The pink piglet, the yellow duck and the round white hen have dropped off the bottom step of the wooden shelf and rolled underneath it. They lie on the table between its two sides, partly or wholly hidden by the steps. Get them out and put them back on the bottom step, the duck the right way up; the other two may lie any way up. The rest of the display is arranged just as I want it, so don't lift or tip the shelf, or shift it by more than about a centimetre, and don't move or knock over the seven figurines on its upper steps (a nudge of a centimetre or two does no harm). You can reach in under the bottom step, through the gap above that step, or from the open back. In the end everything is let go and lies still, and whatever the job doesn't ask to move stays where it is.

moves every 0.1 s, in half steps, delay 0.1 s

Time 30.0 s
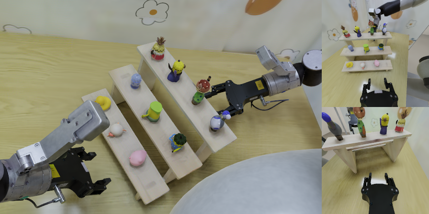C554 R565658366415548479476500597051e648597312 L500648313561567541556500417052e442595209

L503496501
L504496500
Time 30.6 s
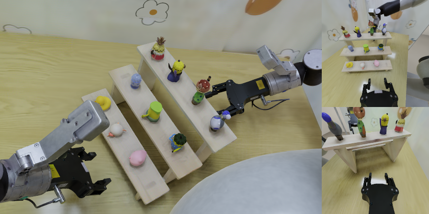C554 R565658366415548479476500597051e648596312 L501648313562567541556500417052e442595209

hold
hold
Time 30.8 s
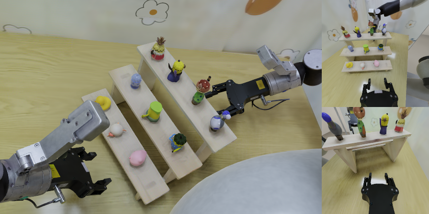C554 R565658366415548479476500597051e648596312 L501648313562567541556500417052e442595209

hold
hold
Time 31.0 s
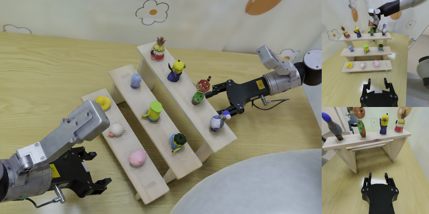C554 R565658366415548479476500597051e648596312 L501648313562567541556500417052e442595209

hold
hold
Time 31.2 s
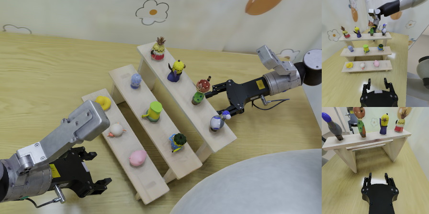C554 R565658366415548479476500597051e648596312 L501648313562567541556500417052e442595209

done
